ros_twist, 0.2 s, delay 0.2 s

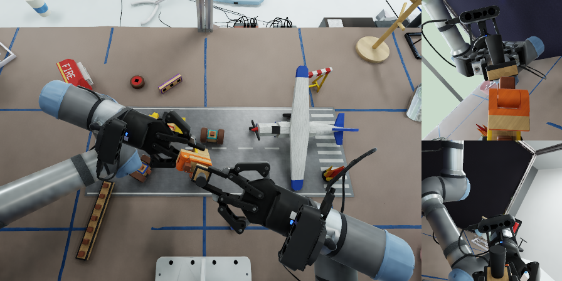R 295 -22 300, 42 90 -5, 83 -36 43, 31. L 361 8 243, -33 -92 -21, -68 39 -62, 32. Camera 226 -18 691, 35 -1 -94, -1 -100 1

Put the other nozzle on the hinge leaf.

right_twist: {linear: {x: -0.010, y: -0.007, z: -0.011}, angular: {x: 0.00, y: 0.00, z: 0.00}}
right_gripper: {position: 0.000}
left_twist: {linear: {x: 0.000, y: 0.000, z: 0.000}, angular: {x: 0.00, y: 0.00, z: 0.00}}
left_gripper: {position: 0.000}
